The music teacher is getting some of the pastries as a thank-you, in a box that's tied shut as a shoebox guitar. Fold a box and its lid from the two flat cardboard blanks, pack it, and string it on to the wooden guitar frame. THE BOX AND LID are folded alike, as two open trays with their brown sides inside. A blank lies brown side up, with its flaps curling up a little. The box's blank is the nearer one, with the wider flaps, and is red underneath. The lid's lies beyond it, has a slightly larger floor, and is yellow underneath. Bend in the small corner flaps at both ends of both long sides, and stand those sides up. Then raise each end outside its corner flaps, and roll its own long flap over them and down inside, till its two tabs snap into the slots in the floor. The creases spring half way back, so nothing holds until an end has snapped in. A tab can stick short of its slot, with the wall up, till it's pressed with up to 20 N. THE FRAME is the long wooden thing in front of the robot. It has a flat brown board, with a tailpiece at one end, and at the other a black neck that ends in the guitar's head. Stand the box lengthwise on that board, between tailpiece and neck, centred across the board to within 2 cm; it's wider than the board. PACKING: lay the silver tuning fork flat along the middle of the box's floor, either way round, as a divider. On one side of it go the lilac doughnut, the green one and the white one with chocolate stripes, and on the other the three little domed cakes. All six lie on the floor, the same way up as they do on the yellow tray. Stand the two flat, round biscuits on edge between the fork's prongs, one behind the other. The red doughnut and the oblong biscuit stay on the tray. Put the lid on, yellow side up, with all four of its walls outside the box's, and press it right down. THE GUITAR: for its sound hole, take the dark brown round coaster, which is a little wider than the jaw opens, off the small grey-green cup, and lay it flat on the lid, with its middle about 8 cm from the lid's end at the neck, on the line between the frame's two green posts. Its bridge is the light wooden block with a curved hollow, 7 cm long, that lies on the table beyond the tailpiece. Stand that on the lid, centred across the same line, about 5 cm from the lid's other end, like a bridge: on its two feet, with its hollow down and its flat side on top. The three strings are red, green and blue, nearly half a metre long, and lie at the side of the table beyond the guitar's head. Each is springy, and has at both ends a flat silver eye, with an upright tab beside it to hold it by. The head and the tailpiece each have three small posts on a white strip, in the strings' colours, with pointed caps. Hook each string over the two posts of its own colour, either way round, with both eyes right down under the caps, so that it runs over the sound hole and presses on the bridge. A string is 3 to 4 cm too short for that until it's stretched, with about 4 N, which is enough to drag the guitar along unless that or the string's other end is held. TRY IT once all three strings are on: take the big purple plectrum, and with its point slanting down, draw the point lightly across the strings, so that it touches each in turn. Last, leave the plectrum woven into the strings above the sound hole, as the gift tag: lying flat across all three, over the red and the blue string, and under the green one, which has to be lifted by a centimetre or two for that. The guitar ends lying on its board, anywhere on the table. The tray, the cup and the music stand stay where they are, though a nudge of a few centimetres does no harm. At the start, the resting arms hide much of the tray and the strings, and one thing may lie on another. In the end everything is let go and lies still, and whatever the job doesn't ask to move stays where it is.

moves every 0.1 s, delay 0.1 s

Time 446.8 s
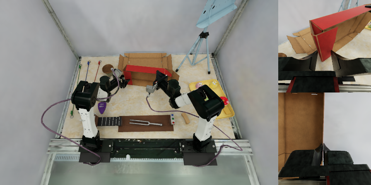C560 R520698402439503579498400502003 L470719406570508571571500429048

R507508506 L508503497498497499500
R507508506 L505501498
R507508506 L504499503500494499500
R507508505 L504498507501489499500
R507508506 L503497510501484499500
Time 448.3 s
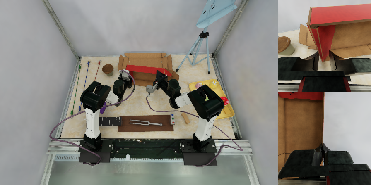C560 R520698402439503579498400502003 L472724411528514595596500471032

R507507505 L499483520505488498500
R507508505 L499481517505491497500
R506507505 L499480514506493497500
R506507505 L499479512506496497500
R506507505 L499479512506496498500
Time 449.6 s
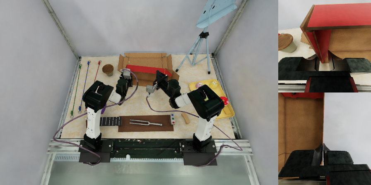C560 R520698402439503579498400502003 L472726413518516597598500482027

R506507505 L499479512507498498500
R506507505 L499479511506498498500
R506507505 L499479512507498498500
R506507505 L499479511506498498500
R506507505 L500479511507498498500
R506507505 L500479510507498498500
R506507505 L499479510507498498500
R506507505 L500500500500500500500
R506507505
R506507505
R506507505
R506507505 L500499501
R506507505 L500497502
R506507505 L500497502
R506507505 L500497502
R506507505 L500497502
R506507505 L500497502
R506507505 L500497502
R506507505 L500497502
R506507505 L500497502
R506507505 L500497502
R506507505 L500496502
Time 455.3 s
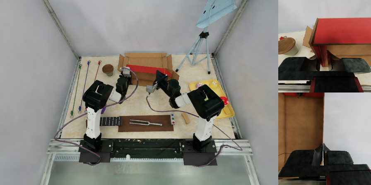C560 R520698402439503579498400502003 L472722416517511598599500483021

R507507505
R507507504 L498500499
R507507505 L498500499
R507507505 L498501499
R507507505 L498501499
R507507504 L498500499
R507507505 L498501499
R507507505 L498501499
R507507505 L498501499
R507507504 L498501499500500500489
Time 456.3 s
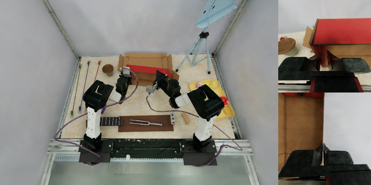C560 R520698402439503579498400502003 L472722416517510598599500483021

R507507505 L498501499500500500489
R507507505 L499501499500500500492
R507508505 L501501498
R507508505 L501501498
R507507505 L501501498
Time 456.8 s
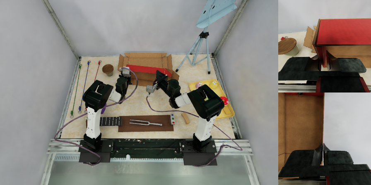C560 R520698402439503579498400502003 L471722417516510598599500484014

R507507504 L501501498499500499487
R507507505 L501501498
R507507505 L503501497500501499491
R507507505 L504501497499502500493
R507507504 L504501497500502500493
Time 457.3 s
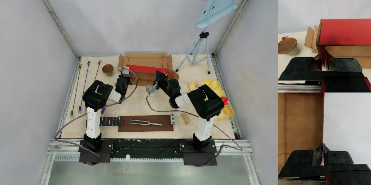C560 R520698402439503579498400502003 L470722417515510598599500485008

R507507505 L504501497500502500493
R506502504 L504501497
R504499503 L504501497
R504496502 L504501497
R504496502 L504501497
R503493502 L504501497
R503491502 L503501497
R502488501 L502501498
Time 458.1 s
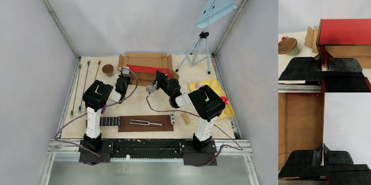C560 R520698402439505579497400504003 L470722417515510598599500485008

R501485501 L502501498
R501484501 L502501498
R501485501502502501497 L503501497
R501485501502502501497 L502501497
R501485501503502501497 L502501498
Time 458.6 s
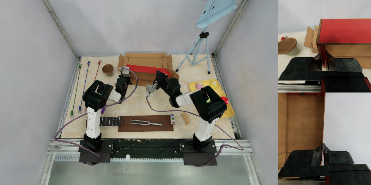C560 R520698402439507579496400507004 L470722417515510598599500485008

R501485501503502501497 L501501498
R501486501503502501497 L501501498
R501486501503502501497 L501501498
R501486501503502501497 L501501498
R501486501503502501497 L501501498
R501486501503502501497 L501501498
R501486502503501501497 L501501498
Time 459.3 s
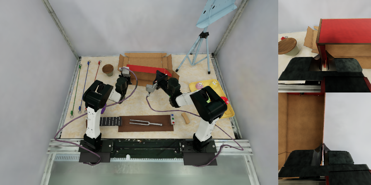C560 R520698402440508579496400507004 L471722417516510598599499484008

R501487502503501502497 L501501498
R501488502504501502497 L500501498
R501488502504501502497 L500501498
R501488502504501502497 L499501498
R501488502504501502497 L499501498
R501488502504501502497 L499501499
R501488502504501502497
R501488502504501502497
R501488502504501502497
R501488502504501502497 L499501499
R501489502504501502497 L499501499
R501489502504501502497
R501490502503501502497
R501490502503501501497
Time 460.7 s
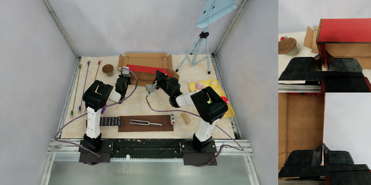C560 R520697401440509580496400508004 L471722417516510598599499484008

R501490502503501501497
R501490502503501501497
R501489502504501502497
R502489502504501502497
R501491502503500501514
R501493501501500501509
R500493500501500500519
R501488501503500502510 L500502499
R507485488503500502508 L500503499
R513478475505501503500 L499503499
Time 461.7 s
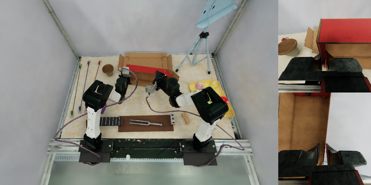C560 R519700401440514579493401513024 L470721417516509598599501484008

R514478473505501503500 L499503499
R518475475504504505500 L498505499497498498493
R522472483503509508500 L498506499497498498493
R524470488499515512500 L497506499496497498493
R524466493496520515500 L497506499496497498493
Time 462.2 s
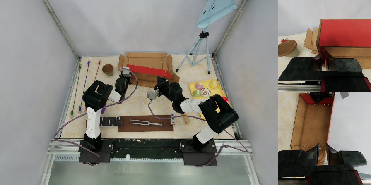C560 R521702388438522575490403520025 L471720417518508598598501482008

R525462500495524517500 L497506499496497498493
R528464504493527518500 L497506499496497498493
R528463507493529519500 L490504493493492499493
R527460509493529520500 L484502486490487499493
R525458508494529520500 L479499479487483500493
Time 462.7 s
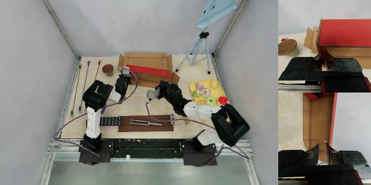C560 R525701382451534580503409541025 L471721416516510598599500484008

R525459508494529520500 L475495476486481501493
R523461508496527519500 L479498479484485500493
R521463509497525518500 L485504481482490499493
R520465510499524517500 L490511481480494499493
R517464511500523516500 L495513481479496499493
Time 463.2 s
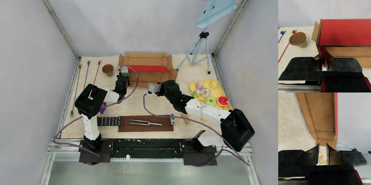C560 R531699379467547582523420556025 L465718409502524597600502498008

R515462513501522516500 L498510482479496498493
R513461514502521517500 L500505483479497498493
R513463516502522517500 L500506481478498499493
R512466517501522517500 L500506479478499499493
R512468519500523516500 L501507477477499499493
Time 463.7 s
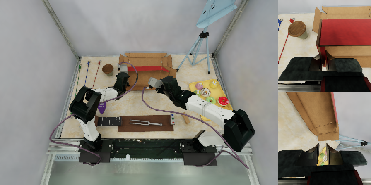C560 R534697376477557579539431561025 L464721404498545589600502501008

R512471521500523516500 L501508476476499499493
R514475523499524515500 L500508474475499499493
R514478524498524515500 L499508472474499499493
R514478527498525515500 L498508470473499499493
R512479528497525515500 L498507469472499499493
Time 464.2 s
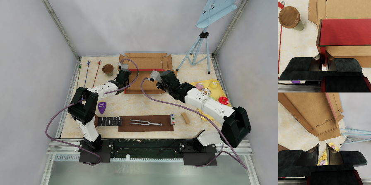C560 R536696376485568572556446562025 L465723398499566575600502499008

R510481530496525516500 L498508468471499499493
R509484532495525517500 L497511467469498499493
R508486533494525518500 L495518465467497500493
R507488533494525517500 L493525461465496501493
R506489533494525517500 L491529458464496501493
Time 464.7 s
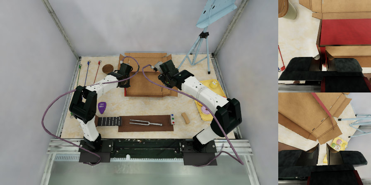C560 R539696379495580560576464555025 L467722390501584554600501497008

R505490534494525517500 L492528456464496501493
R505492534493525516500 L493526457464496501493
R506493534493525516500 L493525458464496501493
R505495533493524515500 L494524460466496501493
R504497532493524515500 L493524460467496501493
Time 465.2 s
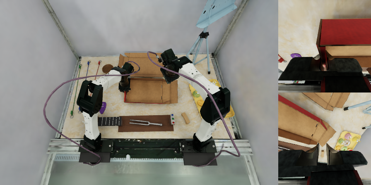C560 R540698383497591541591486539025 L466731380500598522600501496008

R501507537497519512489 L493521466473496501493
R497517541502515510489 L493519472478496502493
R497520542505511507492 L492515477483497502493
R496519544509509506485 L492511481487497503493
R496514547513507505486 L492509483488497503493
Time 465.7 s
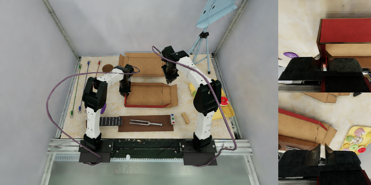C560 R540706386496597525597498524011 L467737375501600502600499497008

R495510548516506505493 L492508484489497503493
R496508547516505504500 L491508485490497503493
R498509544515505503500 L491507485490497503493
R500510542514505502500 L491507486491497503493
R500509540513505502500 L491507486491497503493
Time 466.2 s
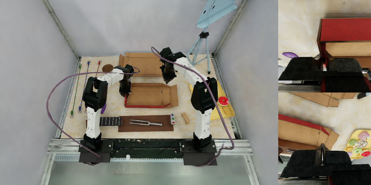C560 R537711390494596526598500522000 L467737374502600500600498498008

R500507539513504502500 L491507486491497503493
R500506538513504502500 L491507486491497503493
R500506538514504502500 L491507486491497503493
R500503537514504502500 L492507486491497503493
R501502536514504502500 L493505489493498503493
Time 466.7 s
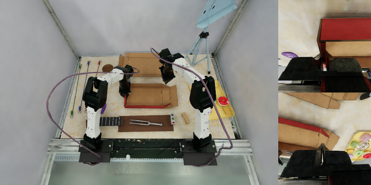C560 R536715391494597525598500522000 L466738373502600497600498499008

R501500535513504502500 L496502493496499503493
R502500534513504502500 L496502495497499503493
R502500534513504502500 L496502496497499503493
R502499534513504502500 L496502495497499503493
R502499533513504502500 L497502495498499502493
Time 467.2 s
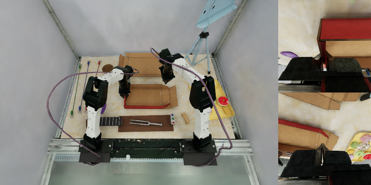C560 R536715392494596526598500521000 L466739372501600495600499499008

R502499533513504502500 L497502495498499502493
R502499533513503502500 L497502495498499502493
R502499533513503502500 L496502495498499503493
R503499533513503502500 L496502495498499503493
R502499533513503502500 L496502495498499502493
R502499532513503502500 L497502495497499502493
R503498532513503502500 L497502494497499502493
R503498532513503502500 L496502495497499503493
R502497533513503502500 L496502496498499502493
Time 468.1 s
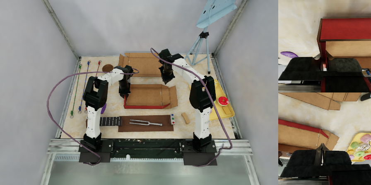C560 R536716392494596526598500521000 L466739372501600495600499499008

R502496533513503502500 L496502496498499502493
R502496533513503502500 L497502496498499502493
R500500500500500500500 L500500500500500500493
hold
R500500503
R501498515506502501500
R502498523509503502500
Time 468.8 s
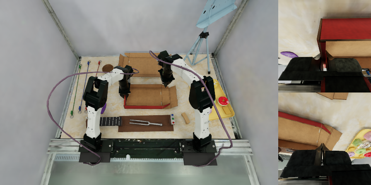C560 R535717386495598518597501523000 L466739372501600495600499499008

R503498526510503502500
R502498527511503502500
R503498528511503502500
R503498528511503502500
R504500531512504502500
R506503536514505502500
R507505539516506502500
R507504538515506502500
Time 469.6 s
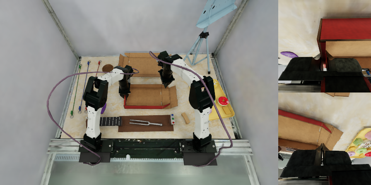C560 R535717385495599516597501524000 L466739372501600495600499499008

R507501538515505502500
R506497538515505502500
R506496537515505502500
R507496536515505501500
R507496536514505501500
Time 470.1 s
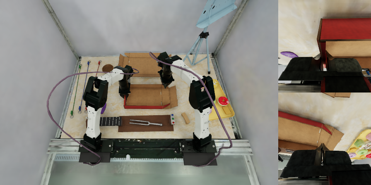C560 R535719385494598517597502523000 L466739372501600495600499499008

R507497535514505501500
R508496535514505501500
R508496535514505501500
R508497535514505501500
R508497535514505501500
R508496535514505501500
R508497535514505501500
R508497535514505501500
R500500500500500500500
hold
R500500502
R500499513505501501500
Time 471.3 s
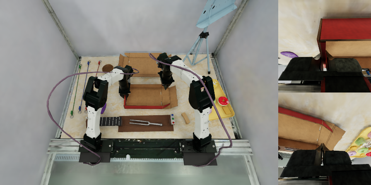C560 R535719381495599512597502524000 L466739372501600495600499499008

R501500522509502502500
R502500525510503502500
R502500527511503502500
R502500527510503502500
R507496555522507503500
R513492583533510504500
R515497593537512505500
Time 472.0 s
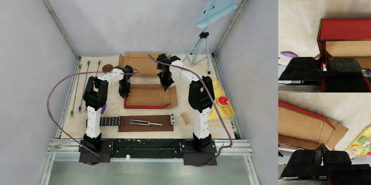C560 R534719381494599511597503525000 L466739372501600495600499499008

R518502593537513504500
R517511575529511502500
R511517560523508501500
R508521551520506501500
R507525545517505501500
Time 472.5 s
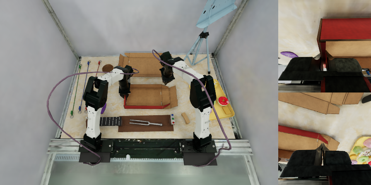C560 R537724395492595530598502518000 L466739372501600495600499499008

R508517534516505500500
R508512525515505500500
R507513514513505500500
R505513507511505499500
R500514502509505498500
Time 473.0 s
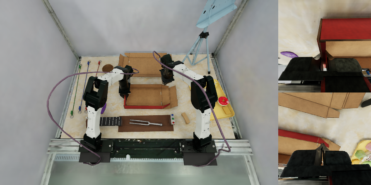C560 R536726397491592538598503518000 L466739372501600495600499499008

R494514498506504498500
R502494503504503499500
R510473509503503500500
R513473492502502500500
R511472479505501501500
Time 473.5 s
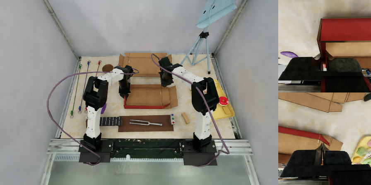C560 R536726391494593536598500517000 L466739372501600495600499499008

R506475469510500502500
R501480461512499503500
R495484462513499503500
R494489465513500504500
R495495472514502504500
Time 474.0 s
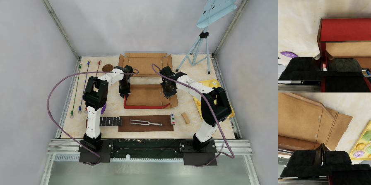C560 R538723365494596528597499524000 L466739372501600495600499499008

R495499477515503504500
R495506499516504504500
R493513519517505504500
R493518536517507505500
R492521541517506505500
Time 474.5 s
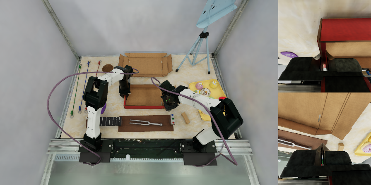C560 R538728347493596526596499528000 L466739372501600495600499499008

R493513548516506505500
R494503555516505505500
R493494561517505505500
R491489565517504505500
R484485566517503505500
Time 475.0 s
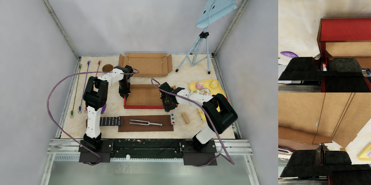C560 R538736350495597526597499525000 L466739372501600495600499499008

R481484565517502505500
R484485556517502505500
R490487548516502505500
R494487542515503504500
R495487542515503504500
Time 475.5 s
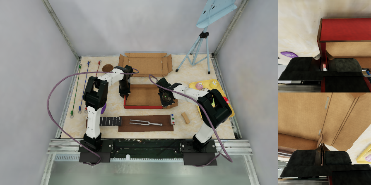C560 R535735357494596527597499525000 L466739372501600495600499499008

R494487541515503504500
R495488541516503504500
R495488541515503504500
R495488541515503504500
R495488541515503504500
R495488541515503504500
R495488541515503504500
R495488541515503504500
R495488541515503504500
R500500500500500500500
R500500500
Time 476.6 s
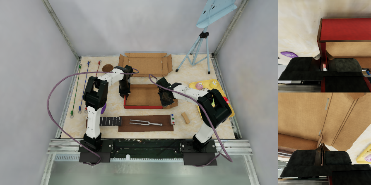C560 R535735358494596528597499525000 L466739372501600495600499499008

R500501498
R497500504
R494500508504500503500
R493499510505500503500
R493499511505500503500
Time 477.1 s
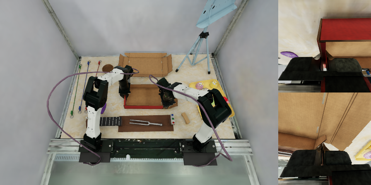C560 R537735355497597523597497525000 L466739372501600495600499499008

R493499511505500503500
R494498509504500503500
R497497505502500502500
R498496504502500501500
R496495505
R494495509504500503500
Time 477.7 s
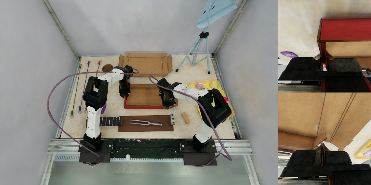C560 R538735353499598520597496525000 L466739372501600495600499499008

R492495512505500504500
R491495514506500504500
R491495514506500504500
R491495514506500504500
R491496514506500504500
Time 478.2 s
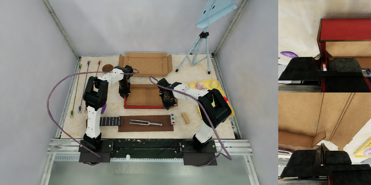C560 R539735352500598519597495525000 L466739372501600495600499499008

R491496514507500504500
R491496514507500504500
R491496515507500504500
R491496514507500504500
R491496515507500504500
R491496514507500504500
R491496515507500504500
R491496514507500504500
R491496514507500504500
R491496514507500504500
R491496515507500504500
R491496514507500504500
R492484513506500504500
R493471513506500504500
R494459512506500504500
R496453510506500504500
R499458518507501504500
